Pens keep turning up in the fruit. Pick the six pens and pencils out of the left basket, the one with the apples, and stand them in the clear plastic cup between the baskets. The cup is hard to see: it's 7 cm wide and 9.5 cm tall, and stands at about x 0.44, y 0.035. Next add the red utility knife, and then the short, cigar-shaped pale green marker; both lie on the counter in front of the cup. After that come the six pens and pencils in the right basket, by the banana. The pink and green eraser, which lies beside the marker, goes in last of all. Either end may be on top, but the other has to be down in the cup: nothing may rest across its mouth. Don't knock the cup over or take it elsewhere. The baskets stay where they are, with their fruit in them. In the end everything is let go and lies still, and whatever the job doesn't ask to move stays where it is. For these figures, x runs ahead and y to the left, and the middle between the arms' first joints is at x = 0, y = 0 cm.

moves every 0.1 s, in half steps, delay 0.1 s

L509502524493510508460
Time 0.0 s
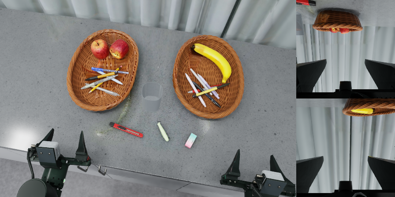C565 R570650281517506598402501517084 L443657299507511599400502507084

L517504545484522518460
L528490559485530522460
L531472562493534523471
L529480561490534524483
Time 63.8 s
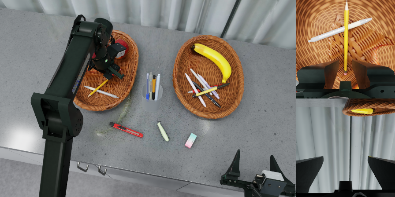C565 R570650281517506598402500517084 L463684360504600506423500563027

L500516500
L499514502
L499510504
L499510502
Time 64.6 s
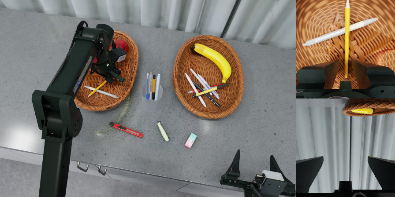C565 R570650281517506598402500517084 L463690360504600505423500563027

hold
hold
hold
hold
L500502500501500498473
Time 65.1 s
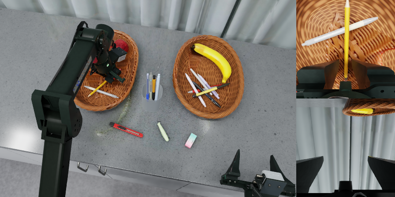C565 R570650281517506598402500517084 L463690360505600506423500563027

L500502500501500498473
L500502500500500500486
L501502498500500500495
L501500498500500500495
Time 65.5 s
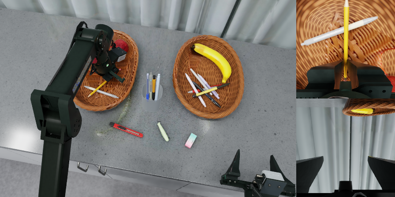C565 R570650281517506598402500517084 L463690361505600507423500563006

L500500500500500500495
L500472500
L500444500503500499495
L500424500511498491495
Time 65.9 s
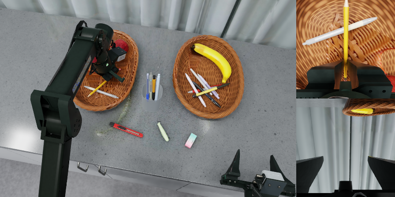C565 R570650281517506598402500517084 L463688360505600507423500563006

L500420500519498487495
L501416504526496483495
L499418510529494482495
L501448511520496490495
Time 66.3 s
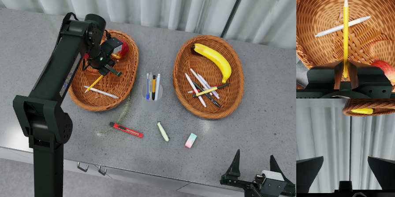C565 R570650281517506598402500517084 L463672360514597519422499562006

L501476511510498495495
L500498506
hold
hold
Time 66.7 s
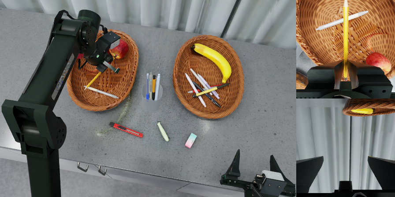C565 R570650281517506598402500517084 L463669361516596523421499562006

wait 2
L513482492516496490495
L529466480527494481495
L542444480539494475495
L549438484542496473495
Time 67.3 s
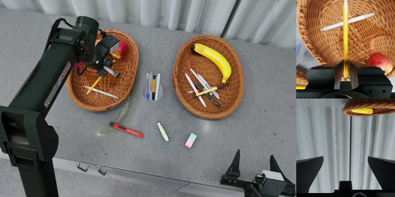C565 R570650281517506598402500517084 L466667357521593531419499559006

L546444481540494473495
L544446480540494473495
L543442482540492473495
L543440482542492473495
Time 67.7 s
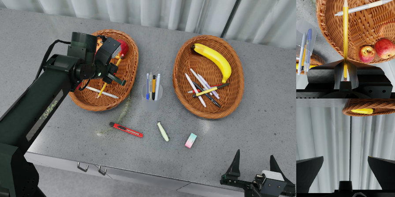C565 R570650281517506598402500517084 L474659351534578552417498556006

L542440480542492473495
L540438479542492473495
L538436480542492473495
L538436480540490473495
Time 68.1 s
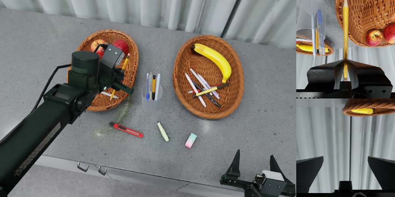C565 R570650281517506598402500517084 L482650346543558570415499553006

L536436478540490473495
L534436477540490473495
L534434477542490473495
L536434478543488471495
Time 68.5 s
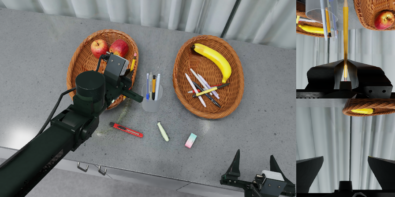C565 R570650281517506598402500517084 L491641340547530583413502549006

L538436485541488471495
L540436492541488471495
L546466512532490477495
L552494529522492484495
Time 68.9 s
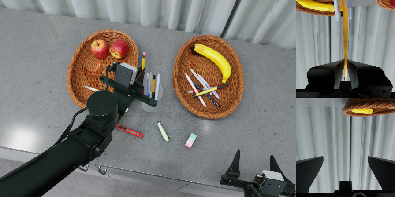C565 R570650281517506598402500517084 L499634338547507588412504547006

L534500525511494491495
L512510514509496492495
L501530509508496494495
L498556506505496497495
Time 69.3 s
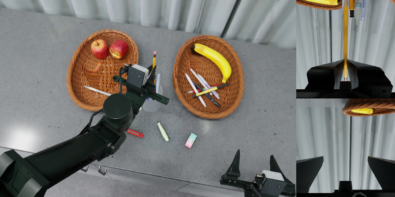C565 R570650281517506598402500517084 L505638342546499589411505546006

L495562503
L493550502505496497495
L493540502503496497495
L493530502503496497495
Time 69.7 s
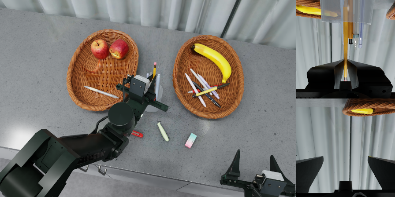C565 R570650281517506598402500517084 L506651342546500589411505546006

L494516500
L494512500
L493512502
L493516502
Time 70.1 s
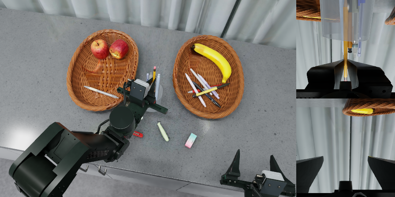C565 R570650281517506598402500517084 L506656342546499589411505546006

L493514502
L493510502
L494510500
L494510500
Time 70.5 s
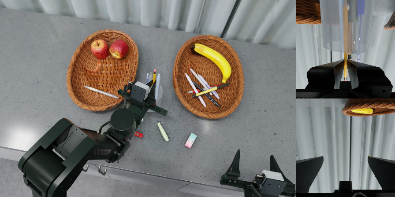C565 R570650281517506598402500517084 L506659342546499589411505546006

L493510502
L493504502
L493498502
L493494502
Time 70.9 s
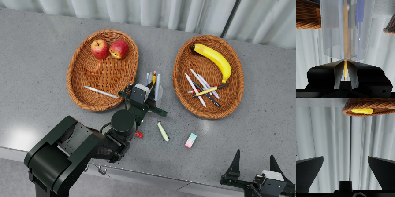C565 R570650281517506598402500517084 L506661342546499589411505546006

L494496500
L494496500
L494496500
L496498501
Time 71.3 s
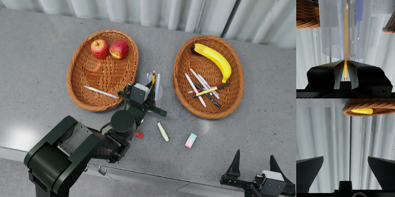C565 R570650281517506598402500517084 L505661342545498589411506545006

hold
hold
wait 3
L500500500500500500524
L500500500500500500524
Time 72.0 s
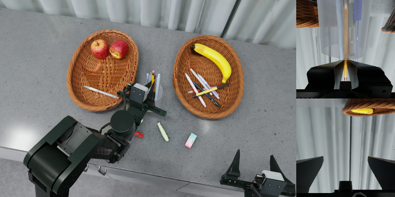C565 R570650281517506598402500517084 L505661342544498590411506544009

L500500500500500500517
hold
hold
hold
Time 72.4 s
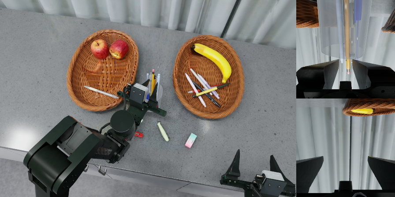C565 R570650281517506598402500517084 L505661342544498590411506544028

hold
L485482474498504506500
L471464447497508510500
L469468452493516521500
L475490471490524532500
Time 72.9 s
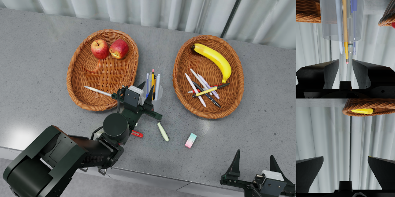C565 R570650281517506598402500517084 L500654336547500588412502547028

L474514488485528539500
L475522492485530539500
L475526499484530539500
L478520504486530538500
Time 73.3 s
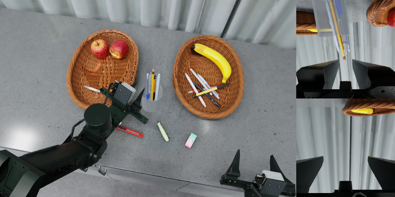C565 R570650281517506598402500517084 L493656335558520579421488561028

L478520504486530538500
L476520503486532538500
L475520505487532536500
L476518503487532536500
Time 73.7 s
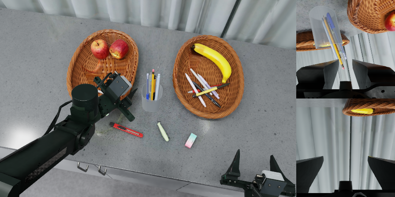C565 R570650281517506598402500517084 L488659337563537568434479572028

L474520502487532536500
L474520502487532536500
L472520502487530536500
L473518500485530535500
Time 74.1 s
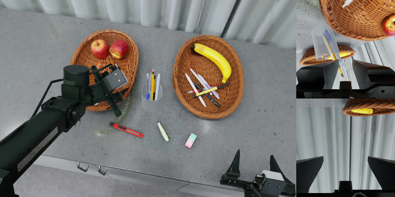C565 R570650281517506598402500517084 L482662339563556554452473584028

L473518500485532533500
L473520500485532533500
L473522498485532533500
L471524499485530535500
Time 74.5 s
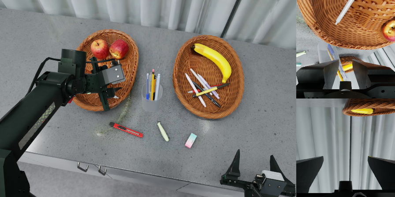C565 R570650281517506598402500517084 L475665341555575536476473593028

L471526499485528535500
L471528497485528535500
L474530496485530533500
L478532497483530533500
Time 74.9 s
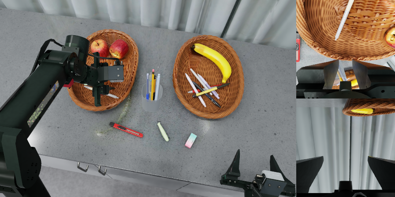C565 R570650281517506598402500517084 L470669343544587523495477597028

L483534495483528534500
L485536493483528534500
L490538491483530533500
L490536491484528531500
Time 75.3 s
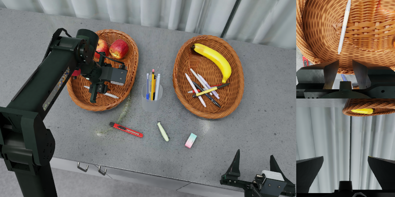C565 R570650281517506598402500517084 L466676344524597508518487598028

L497524491487518521500
L499520489489512513500
L500518492493510508500
L502520492494508506500
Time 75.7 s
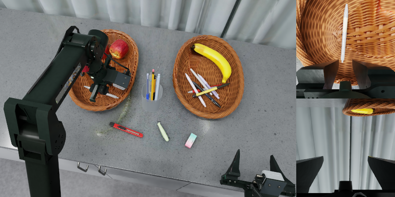C565 R570650281517506598402500517084 L465680344513599502527494596028

L505518491494508506500
L504516493494508506500
L504516493494508505500
L504516493492508504500
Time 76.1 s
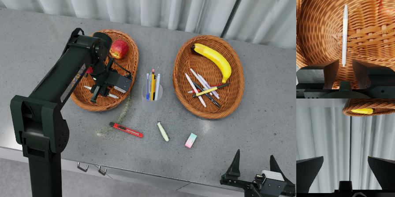C565 R570650281517506598402500517084 L464683343509600501531497595028

L504510493495506503500
L505506491496504501500
L505502491
L505500491
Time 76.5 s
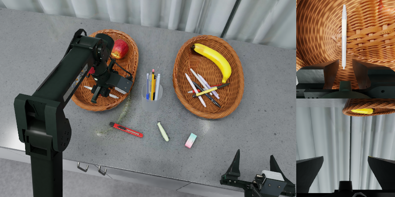C565 R570650281517506598402500517084 L464685344507600500533498594028

L505500491
L505500491
L504500493
L504500495
L503500497
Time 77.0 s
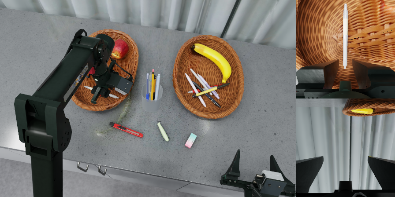C565 R570650281517506598402500517084 L464685343506600498533499594028

hold
hold
hold
hold
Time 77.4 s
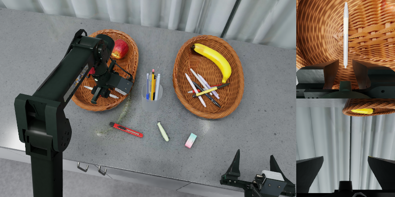C565 R570650281517506598402500517084 L465685342507600498534500594028

L502506501
L501512503
L501516503
L500520500
L500522500
L500520500
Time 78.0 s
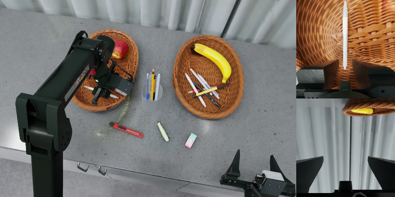C565 R570650281517506598402500517084 L465687343507600498534499594028

L500522500
L500522500
L500522500
L500514500
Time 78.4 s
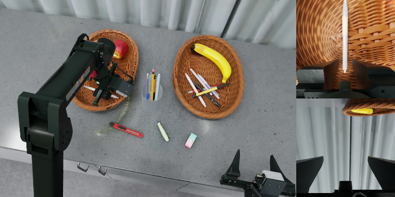C565 R570650281517506598402500517084 L465690343507600498534499594028

L498510499
L500500500
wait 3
L500502500500500500472
L500502500500500500472
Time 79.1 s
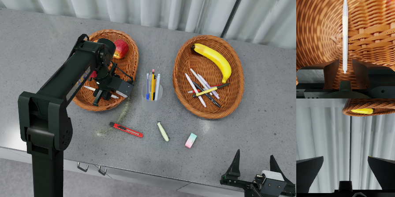C565 R570650281517506598402500517084 L465690343507600498534499594016

L500502500500500500485
L500502500500500500493
L500500500500500500493
L500502500500500500493
L500472500501498498493
L500444500
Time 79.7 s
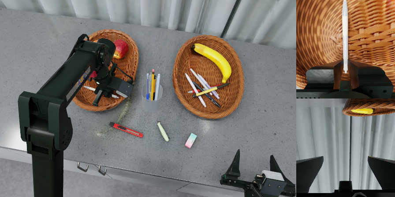C565 R570650281517506598402500517084 L465690343507600498534500594008

L500424500506492489493
L499416497508486482493
L499416497507480477493
L497420497505480477493
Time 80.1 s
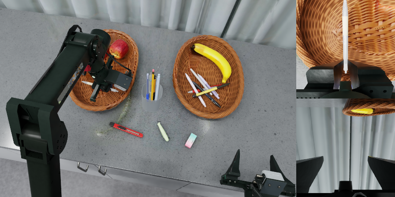C565 R570650281517506598402500517084 L466677343515599502529494596008

L501448498504486487493
L501476498502494494493
L501494498
hold
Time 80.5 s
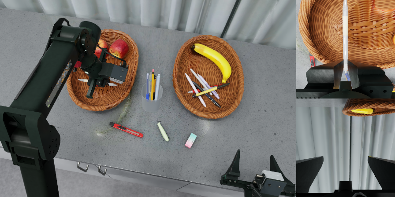C565 R570650281517506598402500517084 L466669343522597506522489597008

hold
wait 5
L509486497504490487493
L521474492510480476493
L530464491513474466493
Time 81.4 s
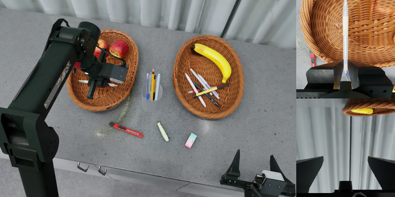C565 R570650281517506598402500517084 L467668342526596507517488598008

L531464495513472466493
L531466495513472466493
L531466495513472466493
L531464495513472464493
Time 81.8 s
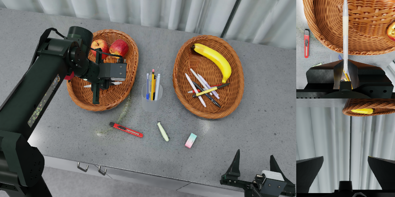C565 R570650281517506598402500517084 L472661339543588520497479598008

L530464497513472464493
L532464498513472464493
L532462498513472464493
L532460498513472464493
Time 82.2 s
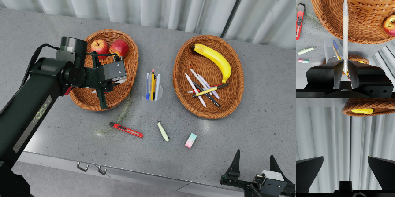C565 R570650281517506598402500517084 L479654337556574537473475593008

L530458497515472465493
L530458497515472465493
L530456497515470465493
L530456499515470465493
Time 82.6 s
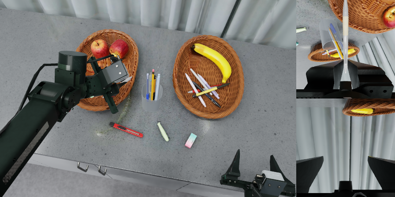C565 R570650281517506598402500517084 L484649334563560550455476586008

L525456501515468465493
L522456503515468465493
L522454503515468465493
L522454503516468463493
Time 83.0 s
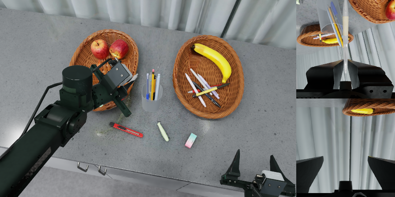C565 R570650281517506598402500517084 L490642332564543564437482575008

L522454503516466463493
L523454505516466463493
L523452507516466463493
L522458515516466463493
